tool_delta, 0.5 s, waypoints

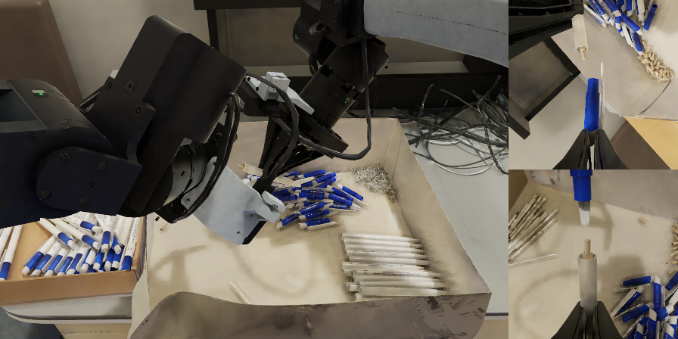R 6 372 411, -63 72 -31, -42 2 91, 8. L -71 303 364, 9 58 81, -61 67 -42, 7. Camera 492, -2 67 74, 100 3 0

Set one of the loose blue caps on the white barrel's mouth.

R510497500501508500492 L502493501504502500493
